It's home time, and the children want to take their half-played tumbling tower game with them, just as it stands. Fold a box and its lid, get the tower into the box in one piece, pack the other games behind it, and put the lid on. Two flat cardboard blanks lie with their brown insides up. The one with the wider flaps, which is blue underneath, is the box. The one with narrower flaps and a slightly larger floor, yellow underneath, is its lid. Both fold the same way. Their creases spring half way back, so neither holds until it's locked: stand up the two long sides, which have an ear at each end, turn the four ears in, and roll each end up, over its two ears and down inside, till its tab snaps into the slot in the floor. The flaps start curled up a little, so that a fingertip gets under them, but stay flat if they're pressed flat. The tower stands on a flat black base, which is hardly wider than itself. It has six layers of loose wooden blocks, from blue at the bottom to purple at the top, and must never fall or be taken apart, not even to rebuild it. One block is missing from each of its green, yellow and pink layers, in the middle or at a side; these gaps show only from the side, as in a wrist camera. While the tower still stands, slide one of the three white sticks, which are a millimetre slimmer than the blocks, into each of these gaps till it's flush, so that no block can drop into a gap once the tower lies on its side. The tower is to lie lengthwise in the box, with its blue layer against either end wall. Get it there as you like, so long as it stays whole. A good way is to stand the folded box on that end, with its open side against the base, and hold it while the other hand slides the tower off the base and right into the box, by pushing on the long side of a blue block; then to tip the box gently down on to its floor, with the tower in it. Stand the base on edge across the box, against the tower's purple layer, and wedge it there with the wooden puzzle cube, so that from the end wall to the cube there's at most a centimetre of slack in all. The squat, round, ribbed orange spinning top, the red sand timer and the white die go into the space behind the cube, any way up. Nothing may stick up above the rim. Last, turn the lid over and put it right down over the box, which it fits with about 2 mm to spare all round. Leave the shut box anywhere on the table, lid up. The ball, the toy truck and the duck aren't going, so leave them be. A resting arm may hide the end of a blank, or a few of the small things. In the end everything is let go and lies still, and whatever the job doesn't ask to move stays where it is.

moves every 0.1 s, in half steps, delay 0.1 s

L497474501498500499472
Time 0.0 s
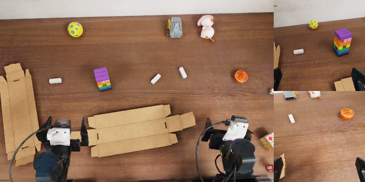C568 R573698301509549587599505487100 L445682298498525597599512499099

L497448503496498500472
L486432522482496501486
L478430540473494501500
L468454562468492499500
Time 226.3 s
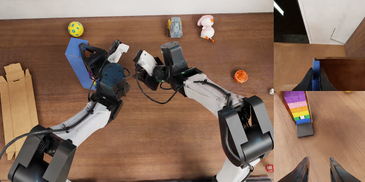C568 R499698346428562531543504590029 L457656348435498576498600501008

R653438496496552494500 L476494514508506477493
R654444488494554493500 L468492518509506471493
R656452475494556493500 L456492520506506466493
R654458468495558491500 L450494524505504463493
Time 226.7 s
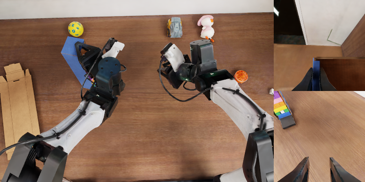C568 R522689346441567546565505575029 L453656349437504577505600499008

R654464454494560493500 L441492524504504462493
R651470445494560493500 L438492525500506461493
R648478432492562492500 L438488525501506459493
R643484425492562492500 L439484523501506459493
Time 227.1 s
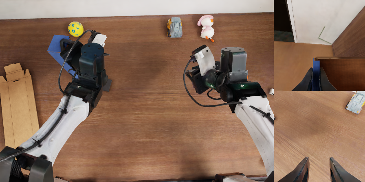C568 R546682339460571558585505552029 L442656351437518576522597495008

R635492418494564493500 L443466516503502464493
R630498409494564493500 L442448507504496467493
R616504407494562493500 L493424490507502475493
R604508408494558493500 L540400478513506482493
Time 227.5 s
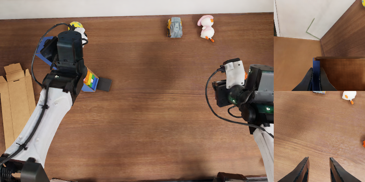C568 R567679325483575564598504522029 L430658351439536571539591488008

R592516405494558493500 L579392470520510485493
R588520401494558495500 L601388466528512486493
R561518431495542496500 L602396462530510487493
R536514463499524497500 L594408456527506488493
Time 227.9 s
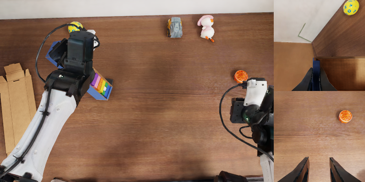C568 R582679310505577564600501491029 L447655345450544574545587479008

R516516483499512497500 L590414455527504488493
R512520483496508498500 L588414456527504488493
R511518485496506498500 L589416457528502486493
R508518486 L589418458528502486493
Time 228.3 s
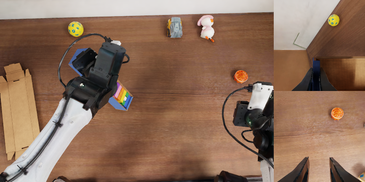C568 R583679309507577563599500488029 L465654337458547578546585473008

R507512490 L590424461527502484493
R505506494 L591432464524500485493
R503500497 L595446468522500486493
L601456470519502487493
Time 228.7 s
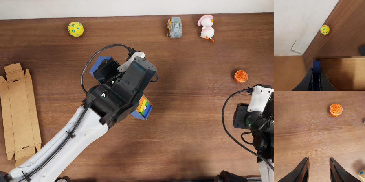C568 R584681308509578562599500486029 L480652330465547581547583472008

L601464470516504488493
L601466470516506488493
L584492478518502484493
L569516483518498479493
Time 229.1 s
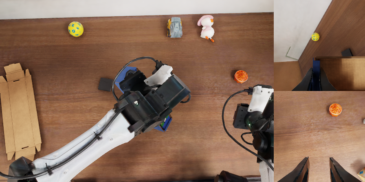C568 R584681307509578562599500486029 L497655322473549583547582467008

L518532495512486477493
L475546498507476479493
L452540500503470479493
L446528502502468475493
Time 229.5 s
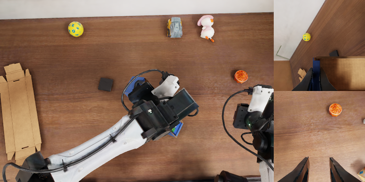C568 R584681307509578562599500486029 L501665319473552581554578469008

L444518499504468471493
L442518492503470473493
L445516486503470473493
L446516485503470473493
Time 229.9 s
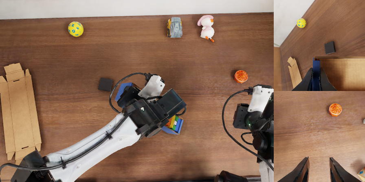C568 R584681307509578562599500486029 L492672317466558574568570476008

L445516482503470473493
L444514477505470474493
L447514476506470476493
L448512475509470475493
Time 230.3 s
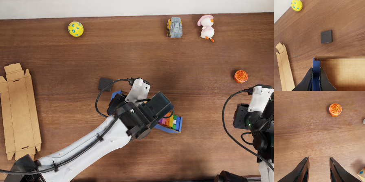C568 R584681307509578562599500486029 L483679312464566566580558486008

L449512471509470475493
L450512469508470477493
L457516468508472477493
L460520467508474477493
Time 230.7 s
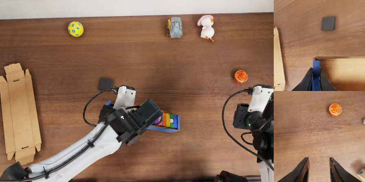C568 R584681307509578562599500486029 L476686305462571559588547499008

L460526467508478477493
L461530470509480475493
L466538474507486475493
L469542477507492475493
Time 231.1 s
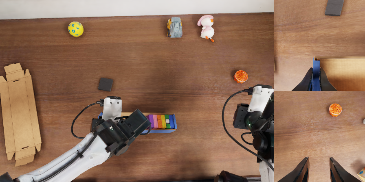C568 R584681307509578562599500486029 L469694297465576554593535510008

L480524491505498485493
L489502500505500494493
L500490511504504500493
L500488511506504501493
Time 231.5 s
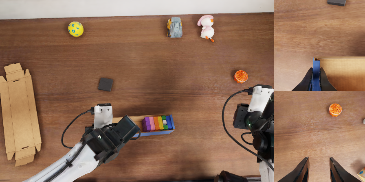C568 R584681307509578562599500486029 L467698295469579553595528513008

L501486513506504501493
L501486513506504501493
L501486512506504501493
L500488509505504502493
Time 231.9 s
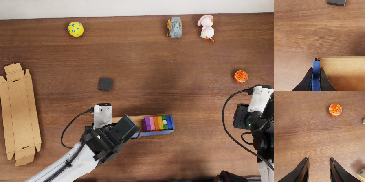C568 R584681307509578562599500486029 L467698295470579554595528512008

L499490508505502502493
L499492506
L498494504
L498496504
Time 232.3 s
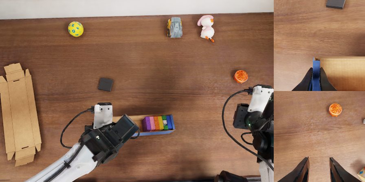C568 R584681307509578562599500486029 L467697296470578555595528512008

L498496504
L499496502
L499496502
hold
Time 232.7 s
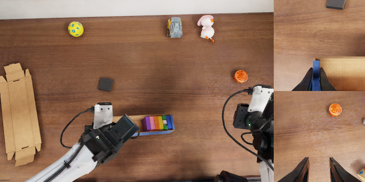C568 R584681307509578562599500486029 L467697296470578555595528511008

L492520499502498490493
L485540495504498480493
L483540490500500485493
L489542486495502482493
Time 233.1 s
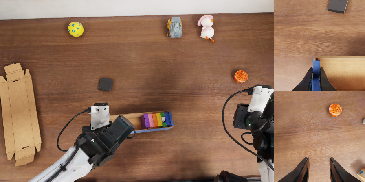C568 R584681307509578562599500486029 L464700297473576559596522516008

L494546489496504481493
L497542488495504482493
L499538487494504484493
L502536490494504484493
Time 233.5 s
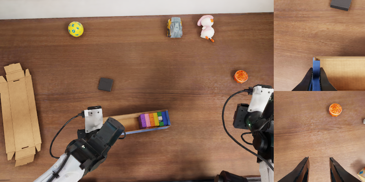C568 R584681307509578562599500486029 L462704297478576560597515517008

L502536490494504484493
L505526489492506488493
L505524489494506489493
L506524492494504489493
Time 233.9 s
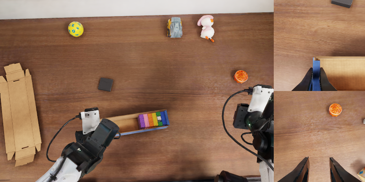C568 R584681307509578562599500486029 L461707296481577561598510517008

L506526492495504487493
L503526493495504487493
L503524493497502488493
L506518492496504489493
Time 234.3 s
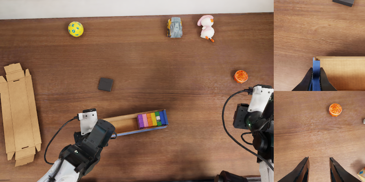C568 R584681307509578562599500486029 L460710296484577561598507518008

L508514492495504491493
L510512493494504493493
L511512494494504493493
L511512494494504493493
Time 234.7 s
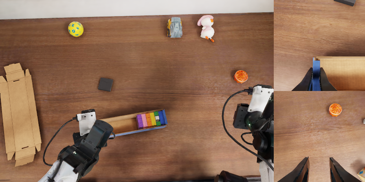C568 R584681307509578562599500486029 L459711296484577562598505518008

L511512494494504493493
L511510494494504493493
L509508495495504496493
L506506496
L505502498
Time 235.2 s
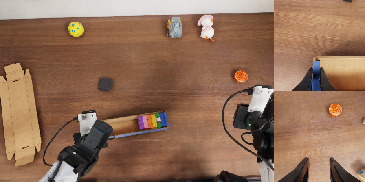C568 R584681307509578562599500486029 L460712295487579560599504516008

L503502499
hold
L502500501501498498529
L500500500500498500529
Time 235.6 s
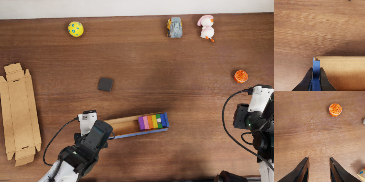C568 R584681307509578562599500486029 L460712296488579560599503516012

L498500499500500500519
hold
hold
hold
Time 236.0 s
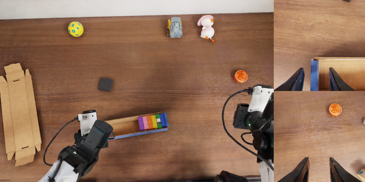C568 R584681307509578562599500486029 L461712296489579560599502516036

hold
hold
hold
hold
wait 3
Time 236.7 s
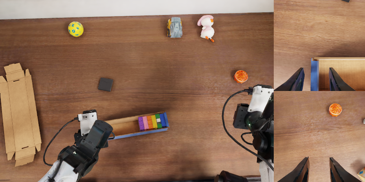C568 R584681307509578562599500486029 L461712296489579560599502516036

hold
R524510495494516504540 L498476499
R547518492488530508540 L497452501
R573526484481546513528 L501402513503498497500
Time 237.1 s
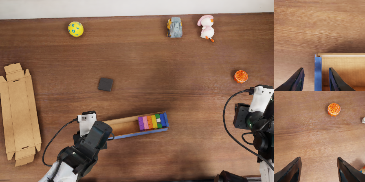C568 R586681307511578561598500483059 L459712293487581557599505516036

R586530479476556515510 L506362527510498493500
R595522474477562516500 L469372541509496491500
R598516471478566514500 L430400550504494486500
R598518461478568514500 L403424540502500490500
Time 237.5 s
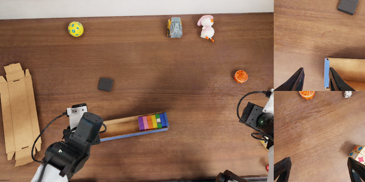C568 R600690301517589542589504455078 L453695296483581556597504523036

R596520455479570513500 L405430532505512494500
R591522448481568513500 L420432522511522496500
R586522444481568513500 L434432516515526500500
R572522451484558511500 L450438513516526503500
